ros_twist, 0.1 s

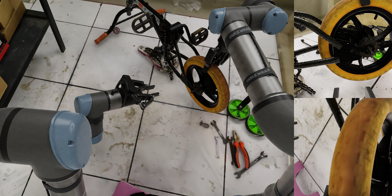R 522 -282 267, -41 42 -81, 37 -73 -57, 46. L 467 -68 194, 39 -85 -35, -91 -42 0, 35. Camera -20 0 1056, 47 -4 -88, -2 -100 3

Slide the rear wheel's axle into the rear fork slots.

right_twist: {linear: {x: 0.018, y: 0.018, z: 0.000}, angular: {x: -0.01, y: -0.06, z: 0.00}}
right_gripper: {position: 0.009}
left_twist: {linear: {x: 0.000, y: 0.000, z: 0.000}, angular: {x: 0.00, y: 0.00, z: 0.00}}
left_gripper: {position: 0.035}
